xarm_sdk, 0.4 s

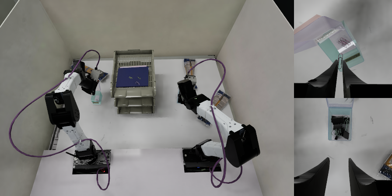R 308 -228 141, 71 -13 -69, -17 -99 1, 29. L 387 334 93, 30 -22 -93, -57 -82 1, 7. Camera -169 -6 968, 50 0 -86, -2 -100 -1
right.set_servo_cartesian([308.2, -227.5, 141.3, 179.3, -46.5, -9.4])
right.set_gripper_position(290)
left.set_servo_cartesian([386.8, 334.0, 93.1, 179.7, -21.8, -34.8])
left.set_gripper_position(68)

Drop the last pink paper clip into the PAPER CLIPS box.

right.set_servo_cartesian([308.4, -227.5, 141.2, 179.2, -46.5, -9.3])
right.set_gripper_position(288)
left.set_servo_cartesian([385.8, 334.0, 95.2, 179.9, -21.4, -34.9])
left.set_gripper_position(224)
